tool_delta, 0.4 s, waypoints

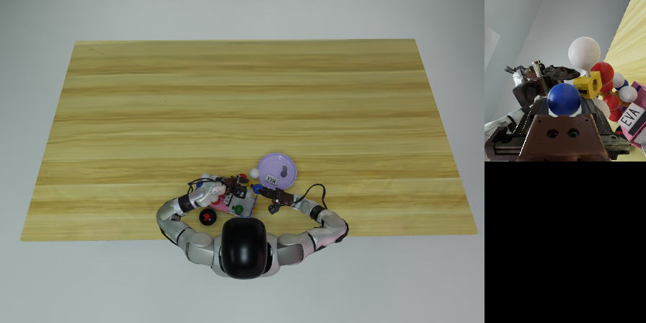R 52 995 257, -95 -16 27, -4 92 40, 39. L -3 1000 283, 69 68 25, 32 -59 74, 21. Camera 1230, -2 93 36, 100 2 0

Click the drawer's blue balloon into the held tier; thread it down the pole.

R496506497499501500461 L501500500500500500479
